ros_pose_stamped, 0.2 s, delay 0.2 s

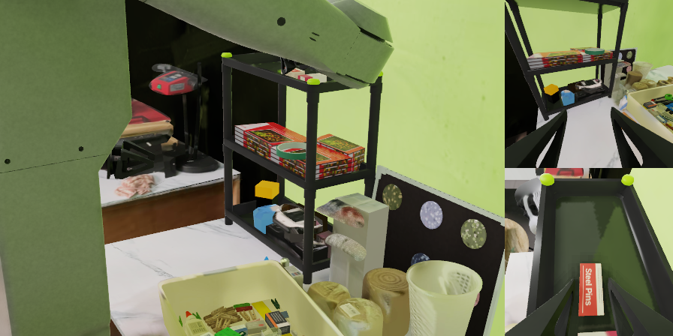R 657 204 463, 18 70 -70, 98 -17 9, 46. L 339 324 261, 88 -46 -10, -47 -88 0, 58. Camera -230 -984 743, 51 79 -34, 84 -55 0
right_pose: {position: {x: 0.6573, y: 0.2035, z: 0.4632}, orientation: {x: -0.693, y: -0.607, z: -0.322, w: 0.220}}
right_gripper: {position: 0.0458}
left_pose: {position: {x: 0.3390, y: 0.3243, z: 0.2612}, orientation: {x: 0.719, y: -0.178, z: 0.652, w: 0.162}}
left_gripper: {position: 0.0582}

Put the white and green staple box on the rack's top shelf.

right_pose: {position: {x: 0.6370, y: 0.1973, z: 0.5036}, orientation: {x: -0.683, y: -0.597, z: -0.342, w: 0.244}}
right_gripper: {position: 0.0467}
left_pose: {position: {x: 0.3390, y: 0.3244, z: 0.2610}, orientation: {x: 0.718, y: -0.178, z: 0.653, w: 0.162}}
left_gripper: {position: 0.0576}
